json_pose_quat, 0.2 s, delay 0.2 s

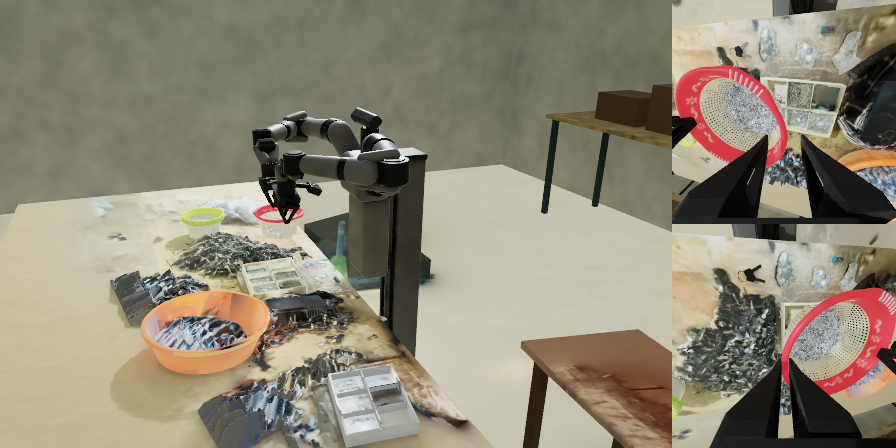R 340 -73 219, -1 22 -98, 2 98 22, 8. L 340 81 225, -1 -23 -97, -1 97 -23, 39. Base. Camera 763 1767 834, -31 -89 -34, -94 33 0
{"right": {"position": [0.340, -0.073, 0.219], "rotation": [0.008, -0.007, -0.994, -0.110], "gripper": 0.008}, "left": {"position": [0.340, 0.081, 0.225], "rotation": [0.004, 0.007, -0.993, 0.117], "gripper": 0.039}, "base": [0.000, 0.000, 0.000]}

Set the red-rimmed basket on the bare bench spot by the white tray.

{"right": {"position": [0.341, -0.073, 0.219], "gripper": 0.000}, "left": {"position": [0.342, 0.081, 0.220], "rotation": [0.001, 0.006, -0.993, 0.116], "gripper": 0.040}, "base": [0.000, 0.000, -0.001]}
